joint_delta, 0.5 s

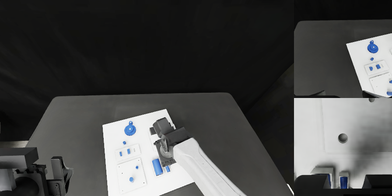R joints 20 126 103 -61 0 7, 380 -108 35, 10 3 -99, 23 -97 0, 16. L joints -1 72 72 -40 0 1, 341 243 228, 76 -2 -65, -3 -100 0, 74. Camera 269 -7 642, 63 -4 -77, -6 -100 1

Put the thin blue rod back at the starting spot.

R503504497503502498499 L500500500500500500499
